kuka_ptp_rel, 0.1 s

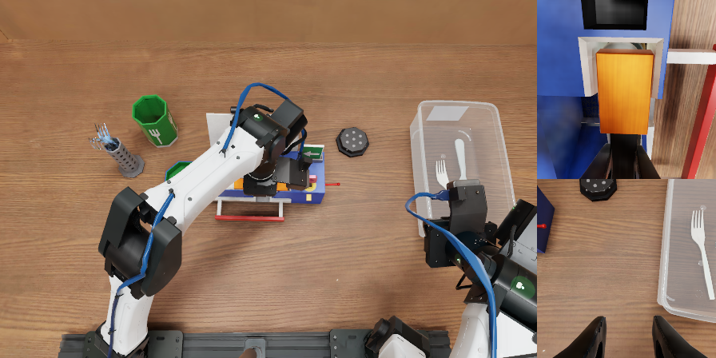R joints -34 51 56 -66 -22 -34, 209 -318 213, 57 5 -82, 9 -100 0, 29. L joints -39 124 107 -72 -3 53, 332 -8 86, 2 4 -100, -100 4 -2, 14. Camera 53 -32 861, 35 1 -94, -1 -100 -1

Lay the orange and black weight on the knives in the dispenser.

R: GRIP(29.9)
L: PTP_REL {A1 -0.02, A2 -0.11, A3 0.00, A4 -0.25, A5 0.03, A6 0.02}
L: GRIP(8.1)
